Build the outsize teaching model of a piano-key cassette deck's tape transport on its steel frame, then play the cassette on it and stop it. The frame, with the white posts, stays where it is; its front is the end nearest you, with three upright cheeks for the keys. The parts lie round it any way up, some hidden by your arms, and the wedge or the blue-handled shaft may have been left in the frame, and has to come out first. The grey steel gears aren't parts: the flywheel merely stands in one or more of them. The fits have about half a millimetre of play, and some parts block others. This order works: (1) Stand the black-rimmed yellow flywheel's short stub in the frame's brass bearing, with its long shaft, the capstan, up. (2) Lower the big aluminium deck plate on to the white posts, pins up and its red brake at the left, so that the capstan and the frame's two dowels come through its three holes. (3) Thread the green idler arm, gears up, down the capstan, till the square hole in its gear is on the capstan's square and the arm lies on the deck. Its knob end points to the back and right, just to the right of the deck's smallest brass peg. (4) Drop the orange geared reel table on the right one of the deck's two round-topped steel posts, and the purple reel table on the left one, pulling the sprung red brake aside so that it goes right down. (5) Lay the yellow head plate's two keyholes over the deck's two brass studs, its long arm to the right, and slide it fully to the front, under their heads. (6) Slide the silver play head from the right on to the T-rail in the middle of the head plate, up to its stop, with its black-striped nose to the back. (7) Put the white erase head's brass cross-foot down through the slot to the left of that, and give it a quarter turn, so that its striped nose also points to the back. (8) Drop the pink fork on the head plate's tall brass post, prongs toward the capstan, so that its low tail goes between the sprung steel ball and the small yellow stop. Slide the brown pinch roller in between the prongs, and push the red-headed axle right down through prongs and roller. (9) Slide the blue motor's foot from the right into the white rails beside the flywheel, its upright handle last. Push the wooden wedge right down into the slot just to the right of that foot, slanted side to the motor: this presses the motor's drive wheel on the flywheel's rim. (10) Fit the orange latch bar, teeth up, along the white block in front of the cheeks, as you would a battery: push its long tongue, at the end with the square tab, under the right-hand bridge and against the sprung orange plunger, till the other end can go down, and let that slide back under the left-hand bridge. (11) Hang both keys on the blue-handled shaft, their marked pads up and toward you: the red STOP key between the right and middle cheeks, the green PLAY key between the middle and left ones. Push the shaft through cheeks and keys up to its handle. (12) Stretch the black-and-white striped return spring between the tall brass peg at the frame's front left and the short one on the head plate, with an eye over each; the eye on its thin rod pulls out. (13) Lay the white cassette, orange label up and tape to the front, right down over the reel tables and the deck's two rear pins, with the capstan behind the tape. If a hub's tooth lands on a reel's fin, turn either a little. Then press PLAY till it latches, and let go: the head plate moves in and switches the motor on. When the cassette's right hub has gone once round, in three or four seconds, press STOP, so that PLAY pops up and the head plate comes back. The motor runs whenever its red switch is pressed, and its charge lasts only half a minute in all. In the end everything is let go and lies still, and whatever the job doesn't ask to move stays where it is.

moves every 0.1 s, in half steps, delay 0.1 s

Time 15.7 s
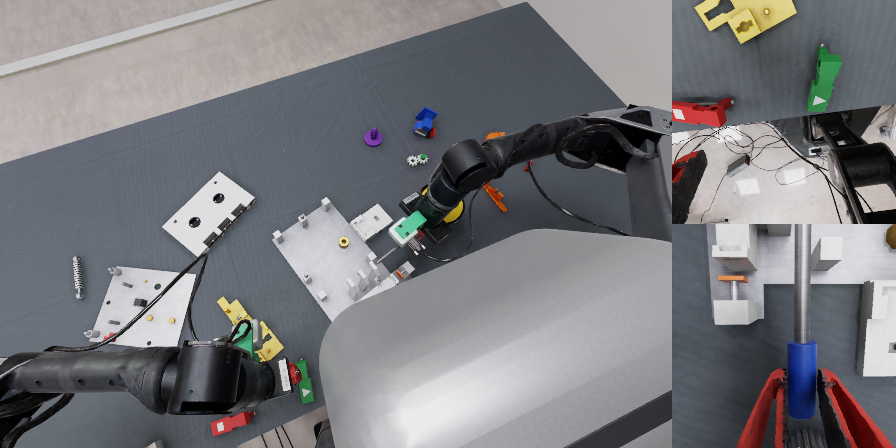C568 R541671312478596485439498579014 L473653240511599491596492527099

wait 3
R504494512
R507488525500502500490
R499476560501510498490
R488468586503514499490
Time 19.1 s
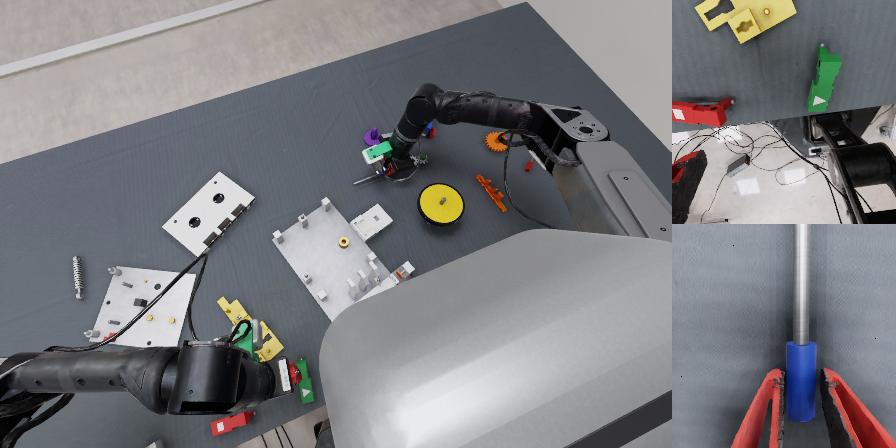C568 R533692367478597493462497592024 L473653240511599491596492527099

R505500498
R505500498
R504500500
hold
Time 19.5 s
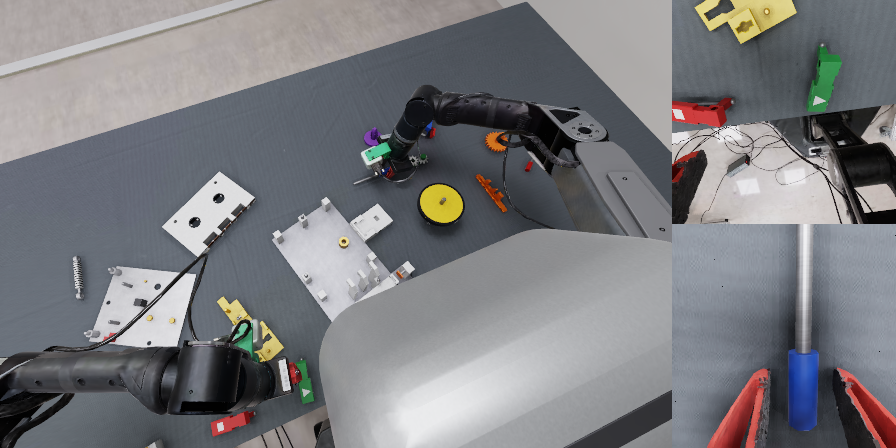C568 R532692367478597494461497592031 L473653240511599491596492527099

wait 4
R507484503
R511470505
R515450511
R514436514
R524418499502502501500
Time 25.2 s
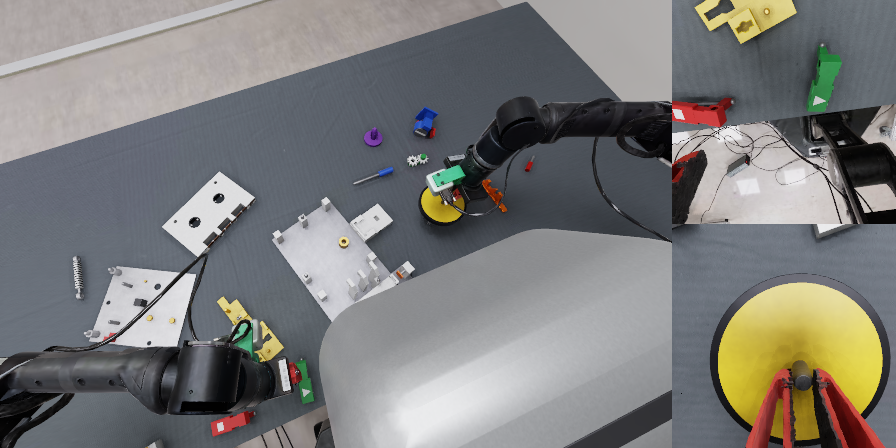C568 R562666334477597491467501594009 L473653240511599491596492527099

R497424507
R499424508
R499426508
R494432504507500505491
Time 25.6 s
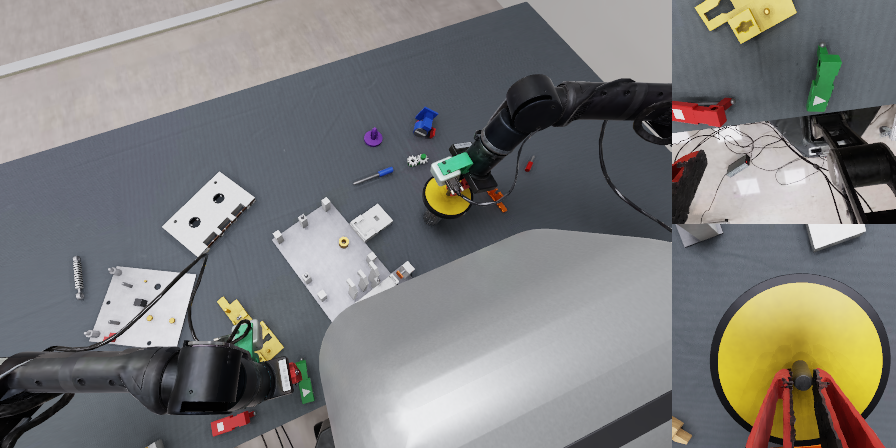C568 R561655334477597490466501594009 L473653240511599491596492527099

R487438501510496508491
R467448491516484518491
R449456483526474526491
R433456474533466531491 L502496520501496487500
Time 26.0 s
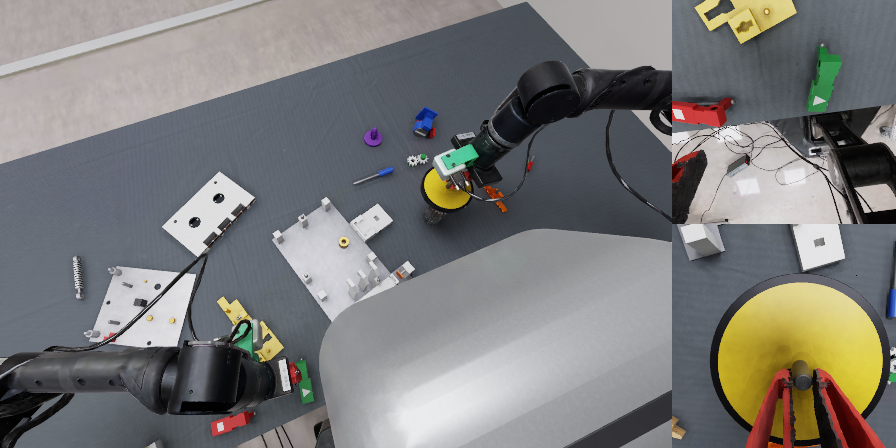C568 R557647332471595496460491591009 L473653240511599491596492527099

R429456468534462532491 L504492538500494474500
R424454468536460534491 L499486575500482454460
R424454468537460535491 L500482600498476438460
R424456468537460535491 L494478623497468425460
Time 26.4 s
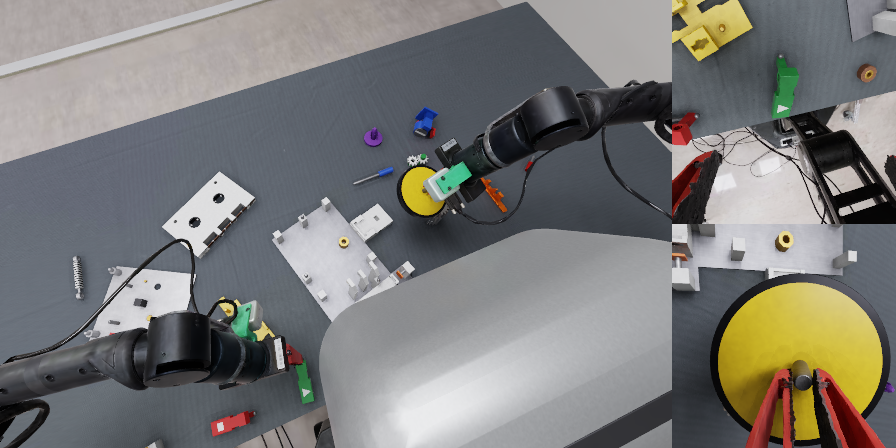C568 R543641327451587507443462573009 L476651250536593492590468528075

R424458464536458534491 L497478631495468418462
R425460462534458534491 L496478635495468418474
R420460458534458534491 L498480634495472418490
R420462458534458534491 L504480630495474420500
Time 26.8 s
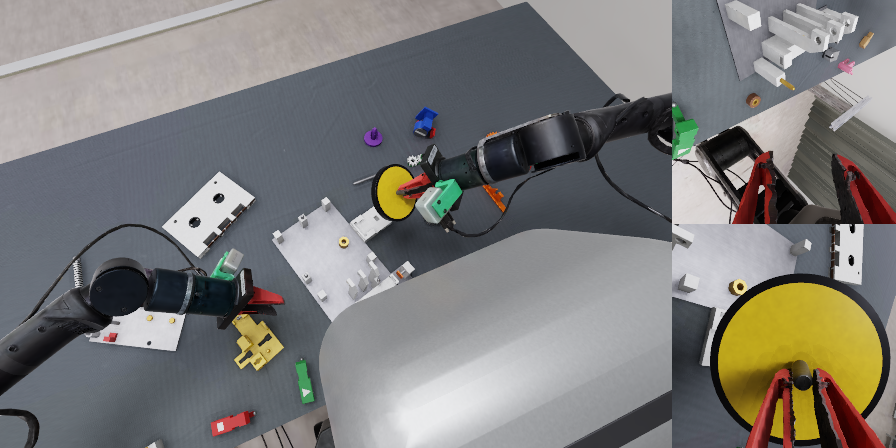C568 R528634322430571510439434543009 L476645275582557501552425542028

R421462456534458534491 L511482628494476422500
R430464460528462531491 L512482626496478422500
R438468461525466528491 L516482624496480422500
R453474472519476521491 L526486600498486438500
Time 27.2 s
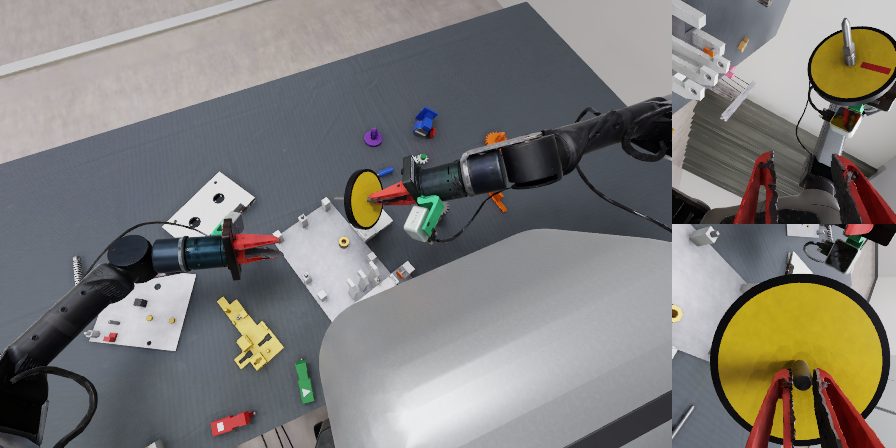C568 R515628315415553503447416511009 L476639300598505517496412547028

R466478484514482514491 L534490575499492456500
R482482490507490509491 L541488541499498476500
R491484496504496506491 L547490522499500491500
R496486498 L530494506
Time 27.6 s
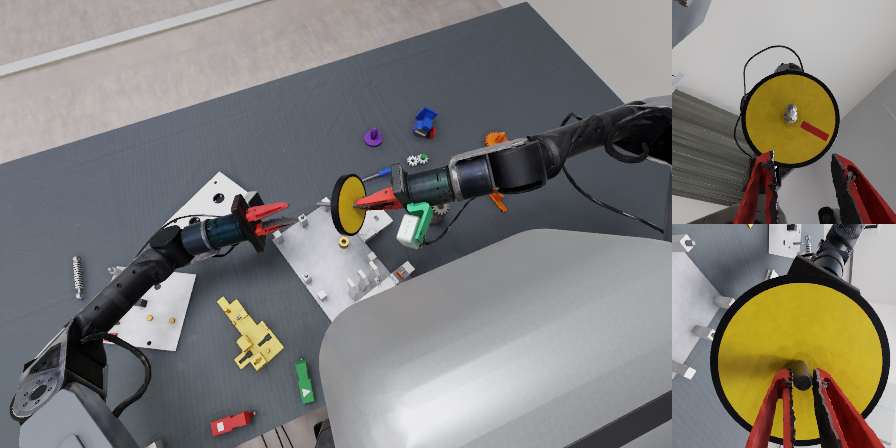C568 R509627312412547499453412500009 L482637314595479523471417547028

R496486498 L513498501
R496486498 L504500502
R497486497
R496486498
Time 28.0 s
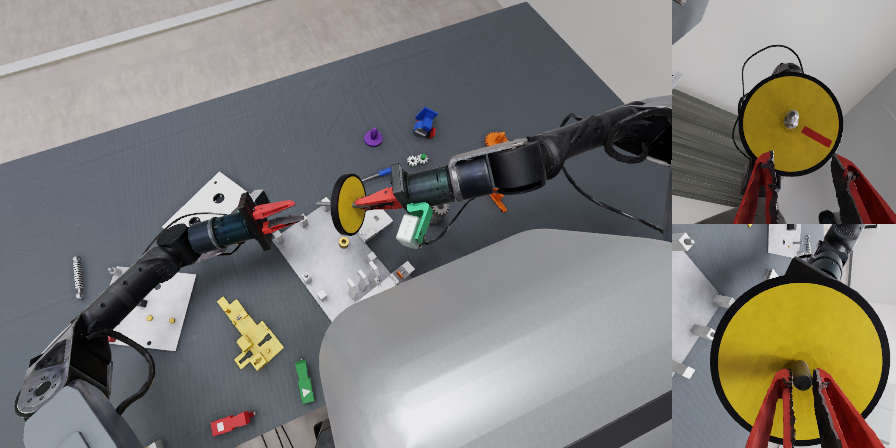C568 R509627312412547499453412499009 L484636314595479523470417547028

R498490499 L504498500
R500492500
hold
hold
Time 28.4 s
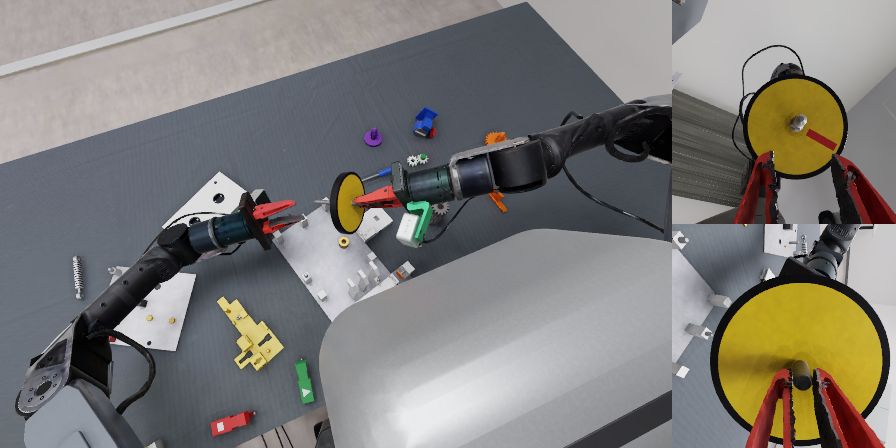C568 R509625312411546499454411498009 L484636314595479523470417547028

hold
hold
L515496506499502502494
L528492510499502502494
L541488511
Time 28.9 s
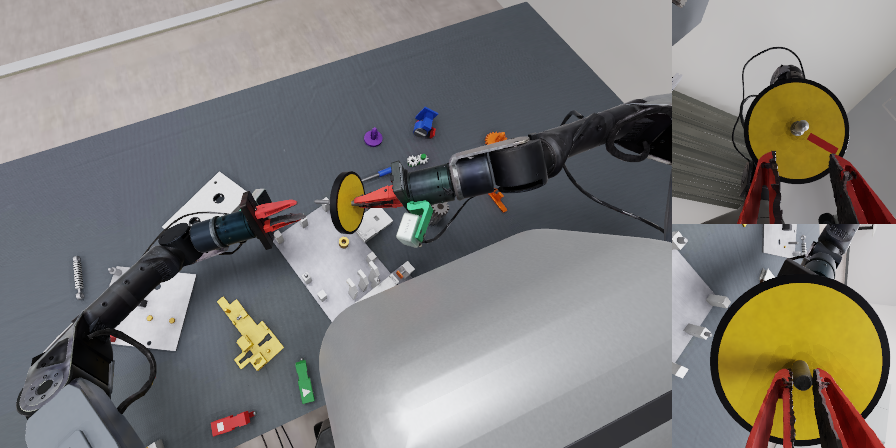C568 R509625312411546499454411498009 L485636315595479523470417547024

L543486511502504501500
L539488510
L536488508
L526490504
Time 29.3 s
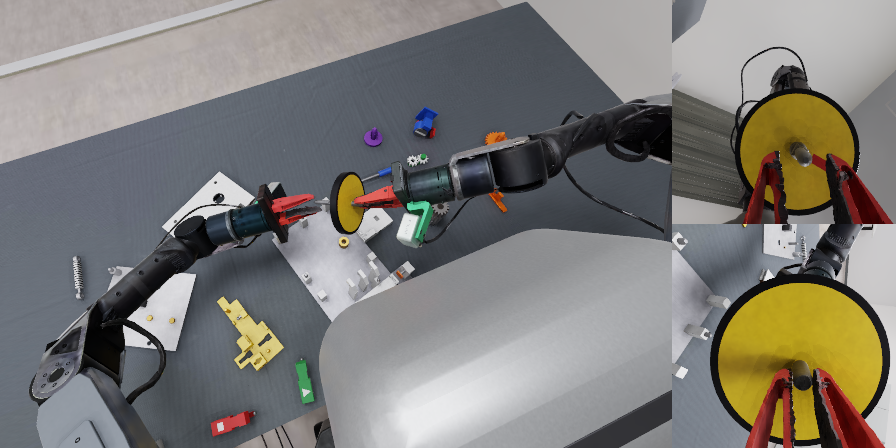C568 R509625312411546499454411498009 L493634317595479522471417547022

L520492504
L510496502
L504498500
L500498500499500502477
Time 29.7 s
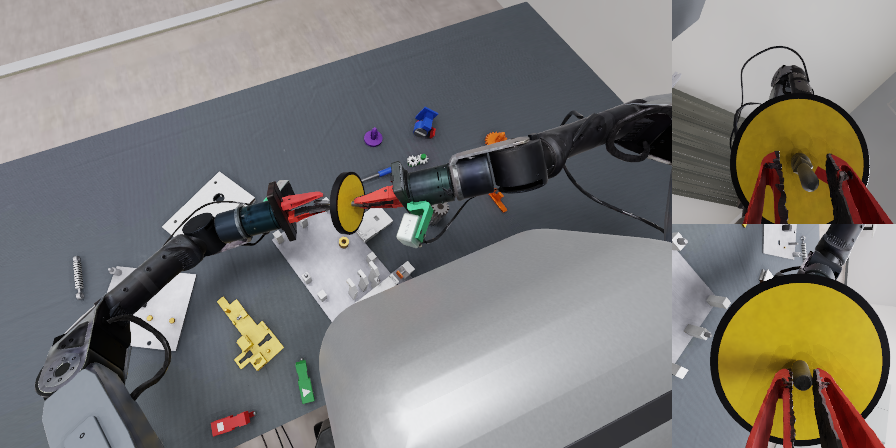C568 R509625312411546499454411498009 L496633318595479521471417547022

L500498500499500502477
L497498501500500500490
L498498499500500500493
L497498501500500500492
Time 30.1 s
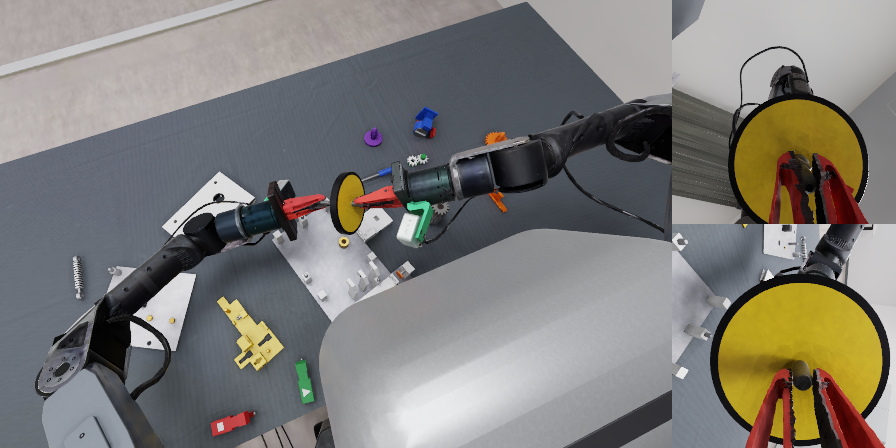C568 R509625312411546499454411498009 L497633318595479522471417547008

L497498501500500500492
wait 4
R500502500500500500514
R500502500500500500512
R500502500498500499509
R501506503
R501506503
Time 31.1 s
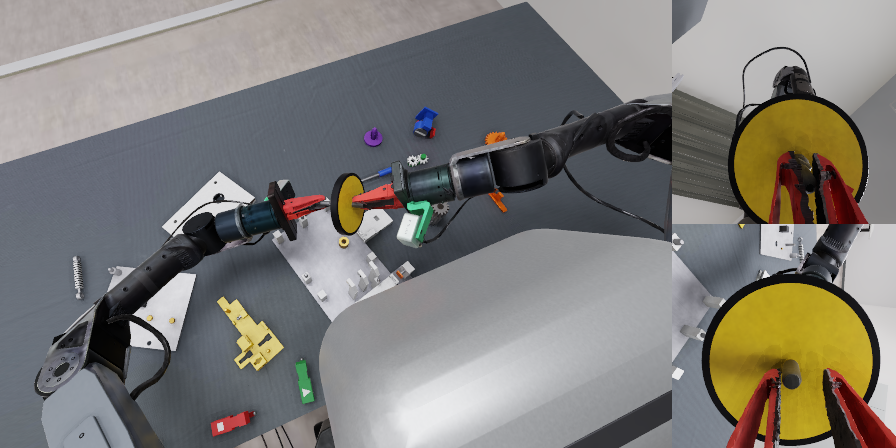C568 R508624311411545498455411498020 L497634318596480521472416547008

R501504503
R516498502
R529490503
R548478505
